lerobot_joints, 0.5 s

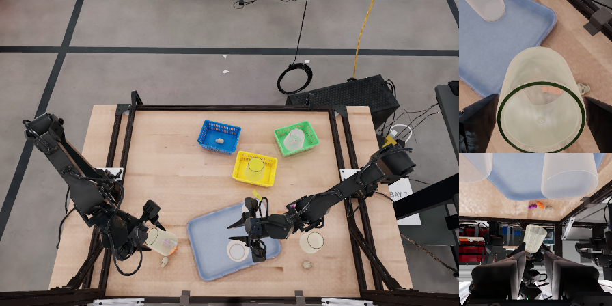R joints 27 99 62 7 19 10, -179 3 173, -9 88 -47, -99 -11 -2, 23. L joints -50 64 44 -34 -17 -7, -191 240 144, -23 -57 -79, -81 56 -18, 62. Camera -302 16 1030, 41 0 -91, 0 -100 1
{"right_j1.pos": 27.4, "right_j2.pos": 99.5, "right_j3.pos": 62.0, "right_j4.pos": 7.3, "right_j5.pos": 18.5, "right_j6.pos": 10.3, "right_grip.pos": 29, "left_j1.pos": -50.4, "left_j2.pos": 64.1, "left_j3.pos": 43.7, "left_j4.pos": -34.5, "left_j5.pos": -17.0, "left_j6.pos": -7.1, "left_grip.pos": 78}

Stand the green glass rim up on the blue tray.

{"right_j1.pos": 28.3, "right_j2.pos": 101.0, "right_j3.pos": 57.9, "right_j4.pos": 23.0, "right_j5.pos": 23.9, "right_j6.pos": 8.7, "right_grip.pos": 30, "left_j1.pos": -50.4, "left_j2.pos": 60.4, "left_j3.pos": 35.6, "left_j4.pos": -16.6, "left_j5.pos": -24.2, "left_j6.pos": -8.1, "left_grip.pos": 26}
